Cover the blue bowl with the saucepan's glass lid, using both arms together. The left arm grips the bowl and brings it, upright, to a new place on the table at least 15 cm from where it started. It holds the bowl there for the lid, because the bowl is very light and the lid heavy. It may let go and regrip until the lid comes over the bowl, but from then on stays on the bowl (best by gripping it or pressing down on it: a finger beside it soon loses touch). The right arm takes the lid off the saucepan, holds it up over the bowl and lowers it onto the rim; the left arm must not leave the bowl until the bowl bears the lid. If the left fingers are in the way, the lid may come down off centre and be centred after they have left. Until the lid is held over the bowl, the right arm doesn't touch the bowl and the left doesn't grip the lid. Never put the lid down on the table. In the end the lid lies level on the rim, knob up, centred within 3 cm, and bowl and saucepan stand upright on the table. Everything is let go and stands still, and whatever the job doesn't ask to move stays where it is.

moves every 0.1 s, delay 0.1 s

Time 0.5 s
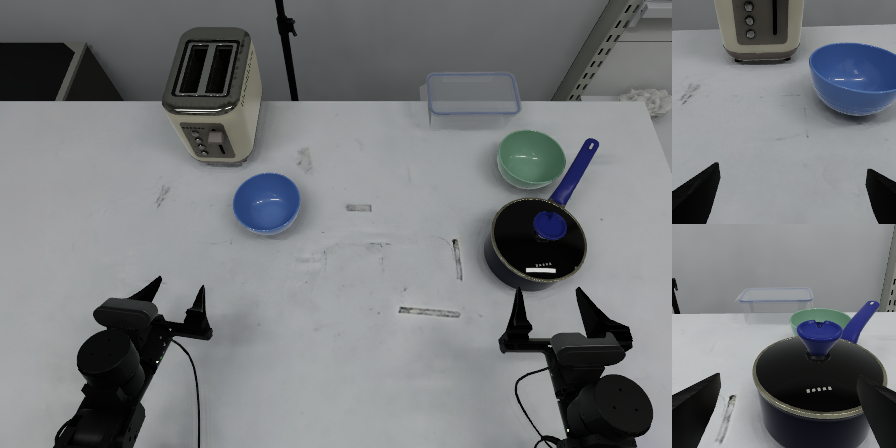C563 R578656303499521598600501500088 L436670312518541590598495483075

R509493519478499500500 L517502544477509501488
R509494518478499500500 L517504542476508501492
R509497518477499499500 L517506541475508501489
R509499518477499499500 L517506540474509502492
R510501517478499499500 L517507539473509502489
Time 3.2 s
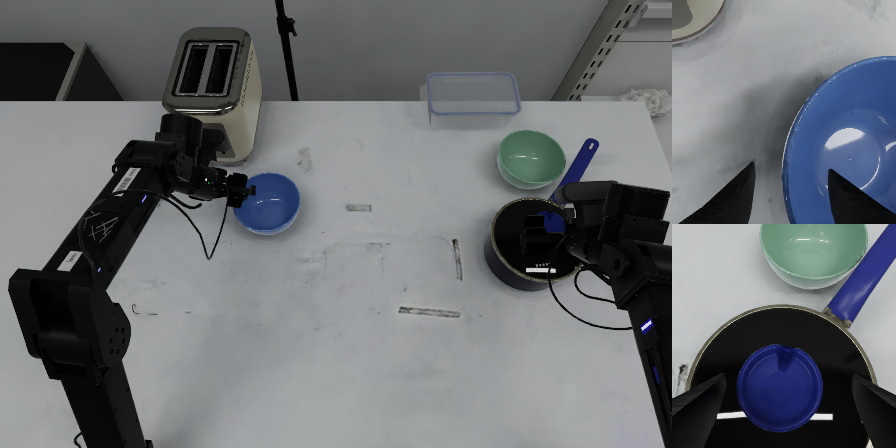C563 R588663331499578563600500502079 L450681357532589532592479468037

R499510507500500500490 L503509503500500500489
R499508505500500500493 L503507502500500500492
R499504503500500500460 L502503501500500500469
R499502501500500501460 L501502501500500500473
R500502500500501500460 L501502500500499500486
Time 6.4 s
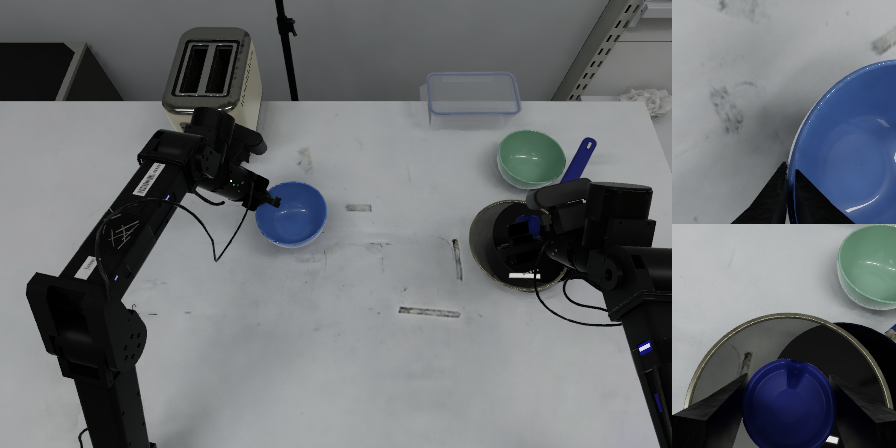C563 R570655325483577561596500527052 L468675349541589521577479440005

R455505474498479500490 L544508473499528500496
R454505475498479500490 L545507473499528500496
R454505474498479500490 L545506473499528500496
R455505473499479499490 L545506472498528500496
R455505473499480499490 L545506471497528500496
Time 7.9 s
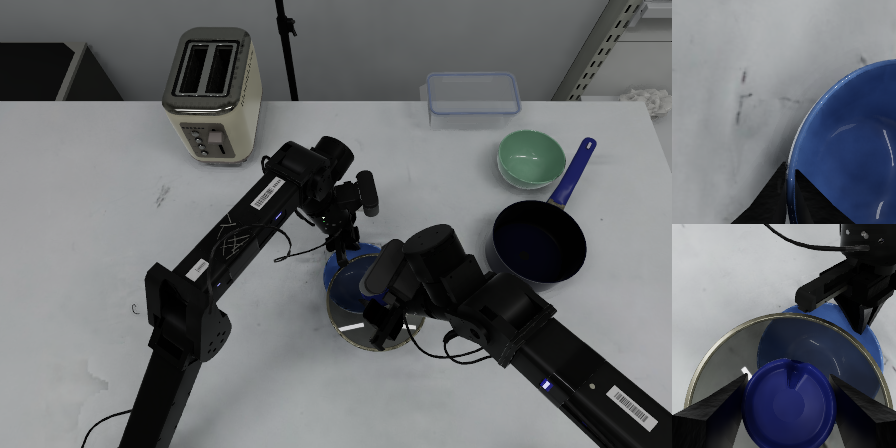C563 R511661303447578533554501584052 L507684328544589485511478403005

R496503503 L500505498
R499502502 L501505498
L500505498
R501502501 L500505499
R501502501 L499504500
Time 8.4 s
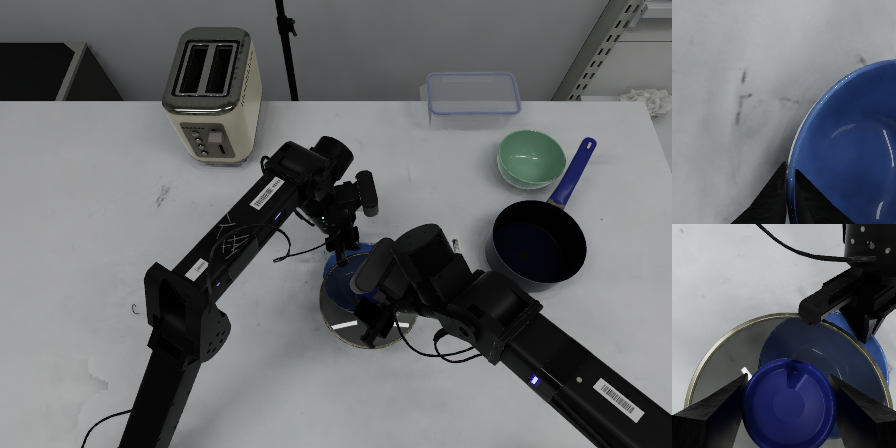C563 R509661303447578534554501584052 L507684328544588484510478403005

L499504500
L499504500
L499504500
L499503500
L499503500
L499503500
L499502500
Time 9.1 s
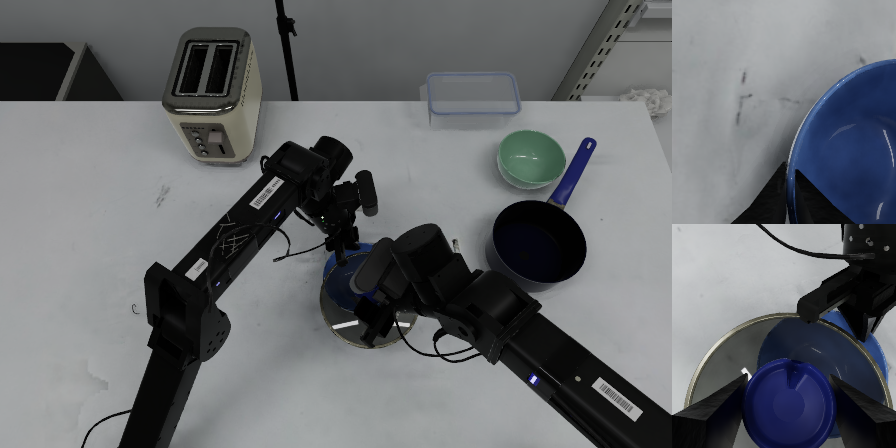C563 R509661304447578534554500584052 L507684329544588484510477403005

L499502500
L499502500
L499502500
L499502500
L499502500
L499502500
L499502500
R499506506 L499502500
R498512512 L499502500
R497515512 L499502500
R497515508 L499502500
R498512502 L499502500
R498510500 L499502500
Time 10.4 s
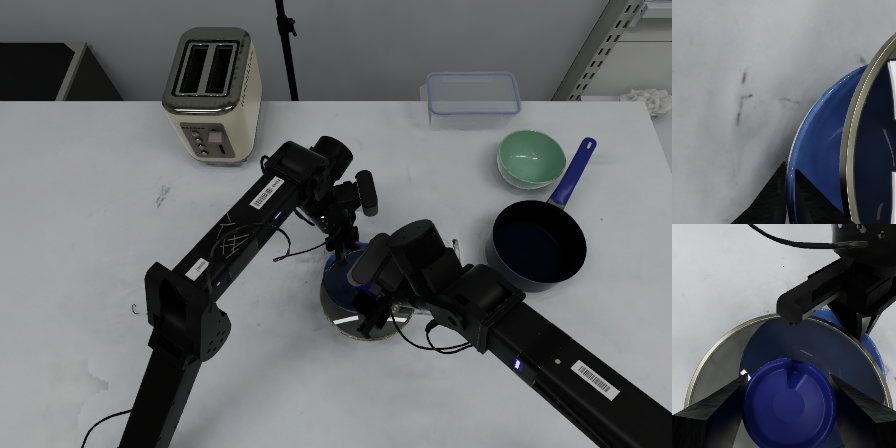C563 R508668308448578534556500583052 L507684329544588484510478403005

R500507499 L499502500
R500505498 L499502499
R500503497 L499502500
R501503497 L499502500
R501503497 L499502499
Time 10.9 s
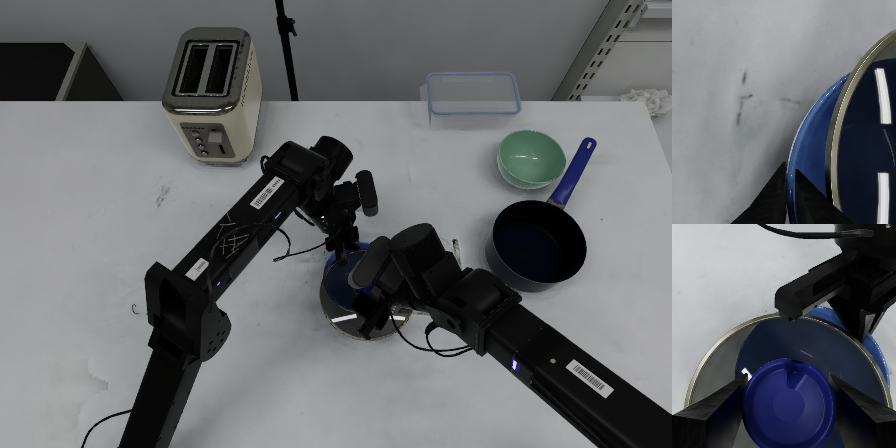C563 R508669308447577535555499583052 L507684329544588484510478403005

R501503497 L499502499
R501503497 L499502500500500501514
R500503497 L499502500500500501508
R500503496 L499501499500500501505
R501502497 L501494499
R501502498 L500493500
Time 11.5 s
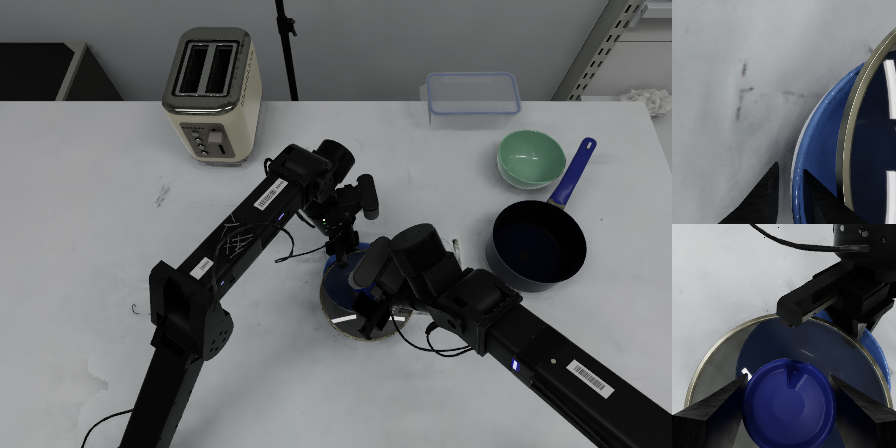C563 R508669308447577535555500584052 L507687328542589484510478403013

R501502498 L501494500
R500502498 L501489501
R500502499 L501484503
R501502499 L499477505
R501502499 L495476504
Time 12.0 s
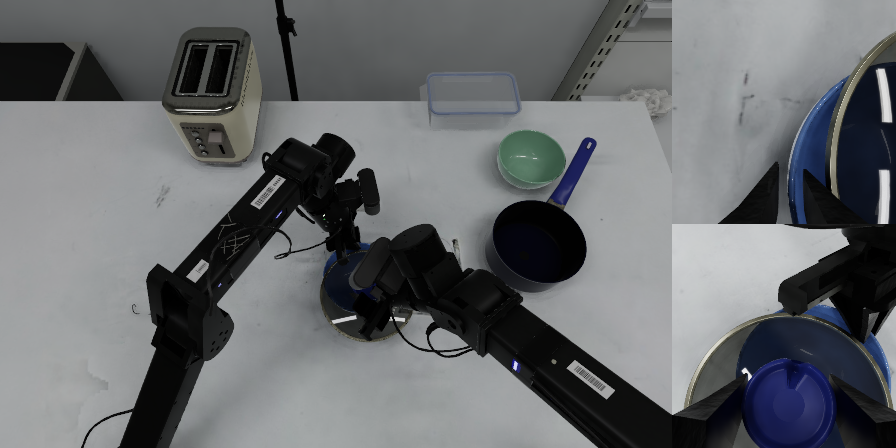C563 R508669308447577535554500584052 L508680330543589485509480403013

R500495500499500498490 L479479501500494497509
R498487501 L465485498502488495509
R496485509 L462482505508485492515
R494483518 L466478509511484491511
R492486525503500501490 L473483506509487492512
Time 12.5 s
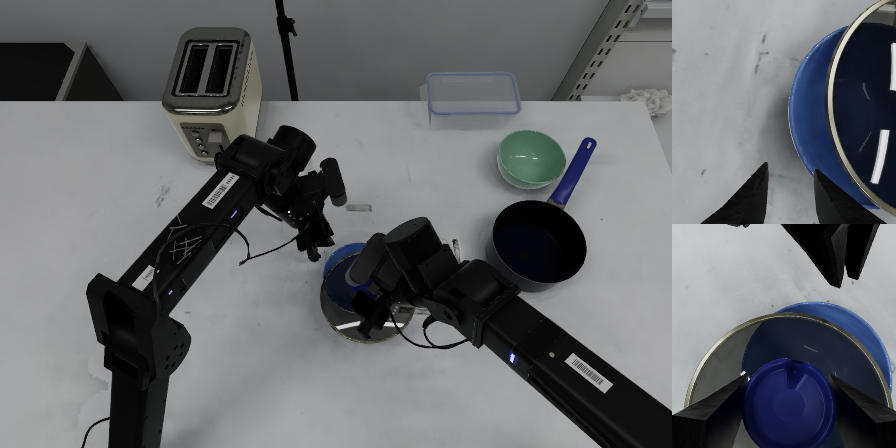C563 R507667309449580531554502584052 L492672329548588497524484404030

R492490526503500501490 L478486505507489493507
R492495520503500502490 L486489504505492494507
R494497514503499502490 L491491503503495496500
R495498509504499503490 L497494502502497497500
R495498508504499503490 L500496502501499497500
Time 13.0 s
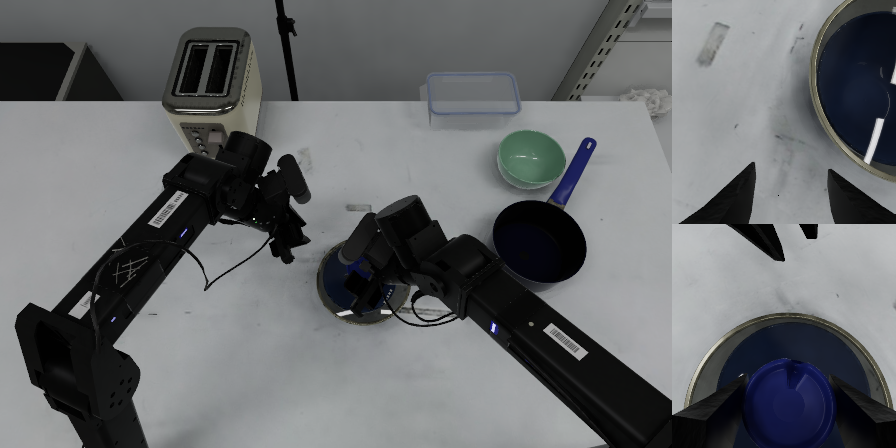C563 R506668315450581530555502584052 L484669329552585508534488407039

R496499506504500503490 L502496502
R496500506504500502490 L502496502
R497500505503500502490 L502497502
R499500504 L502497502
R499499503502500501521 L501497501
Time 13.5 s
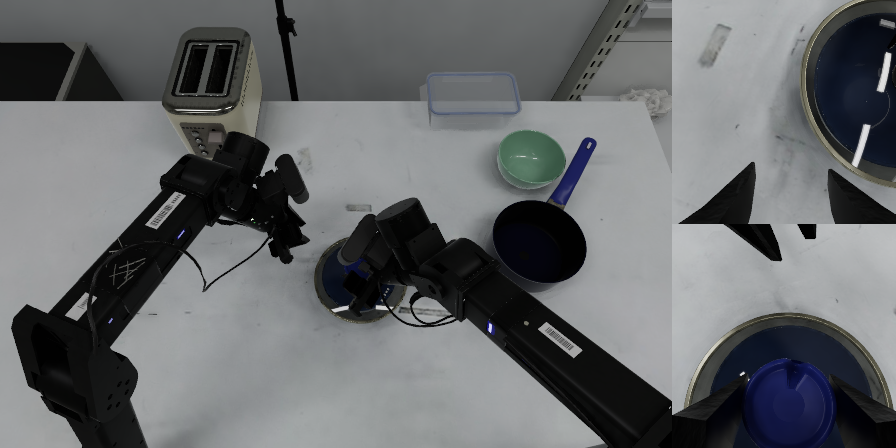C563 R505670316449580532554501584052 L484669330553584509534488407039

R499499502502500500521 L501498501
R500499502501500500518
R500498503
R500498503
R500498503
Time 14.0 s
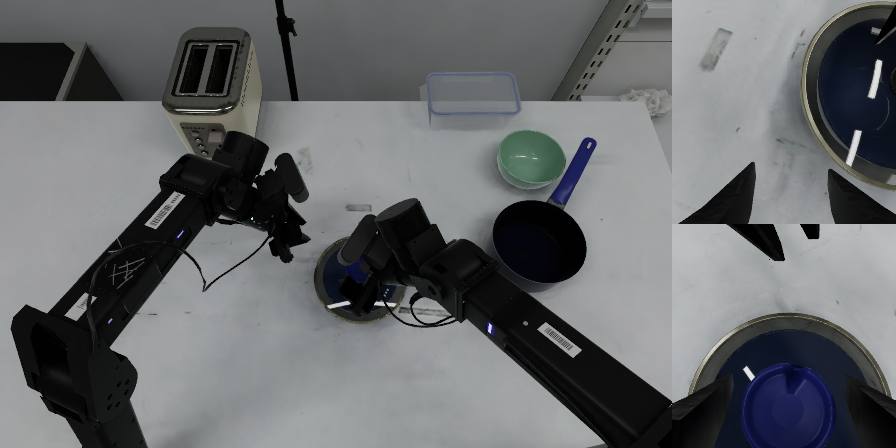C563 R505670316448579532554501584072 L485668330554584509534488407039

R500499502
R505490498501500500516
R511481495501500500516
R518468489501500500510
R522461486
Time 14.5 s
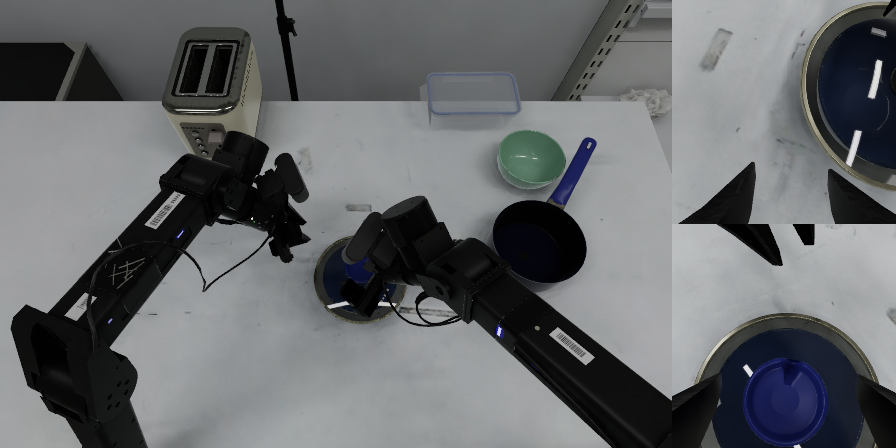C563 R507665315448579533554500584087 L485668330554584509534488407039

R520463485
R517469486
R510485490
R504496495
R501501498
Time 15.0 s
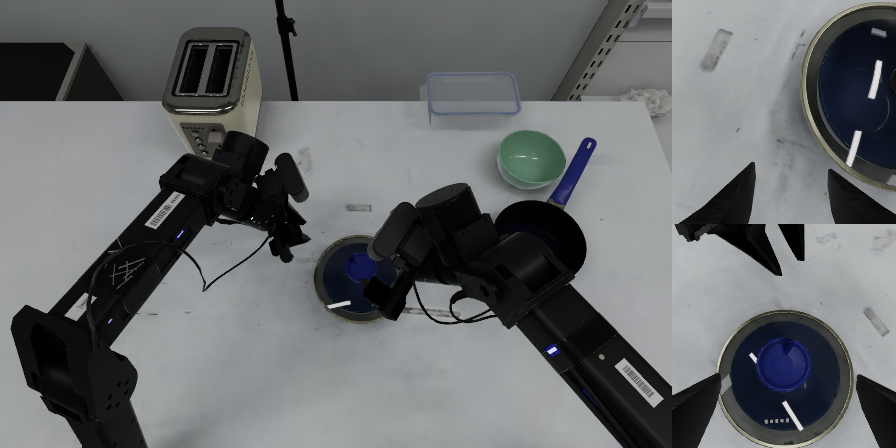C563 R514651310448578534554500584087 L485668330554584509534488407039

hold
hold
hold
hold
hold
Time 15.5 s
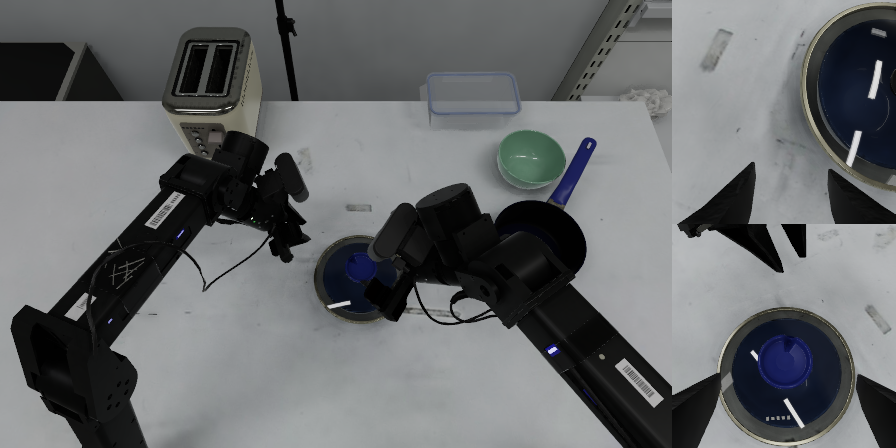C563 R514651310448579533554500584087 L485668330554584509534488407039

hold
hold
hold
hold
hold
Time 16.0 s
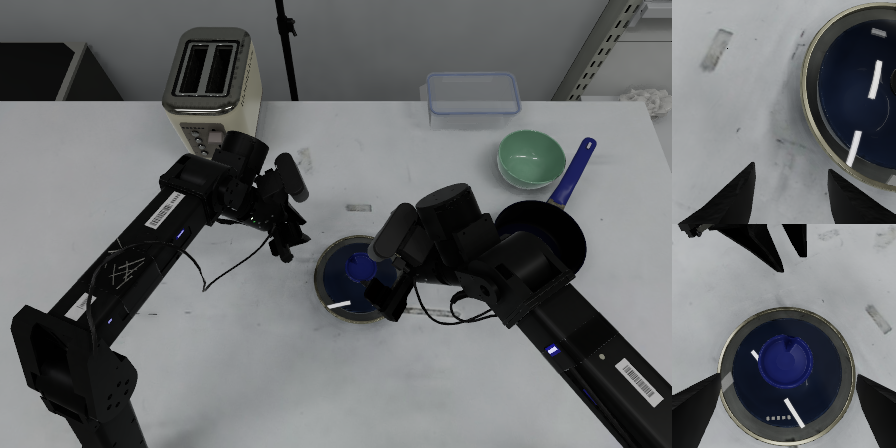C563 R514651310448579533554500584087 L485668330554584509534488407039

hold
hold
hold
hold
hold
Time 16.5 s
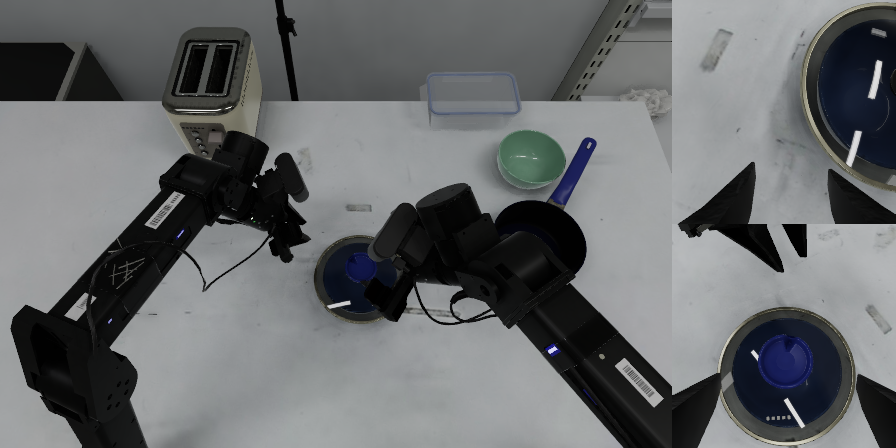C563 R514651310448579533554500584087 L485668330554584509534488407039

done
